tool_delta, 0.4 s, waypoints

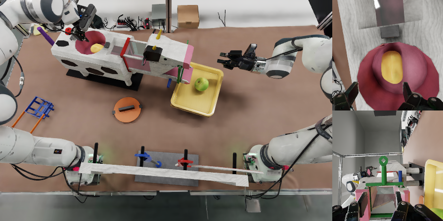R 286 766 595, -97 0 25, 0 100 -1, 47. L -415 671 684, 6 98 17, -34 18 -92, 73. Camera 1040, -2 94 35, 100 2 0

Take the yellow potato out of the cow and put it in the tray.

R500500500500500500499 L504515577501500500499
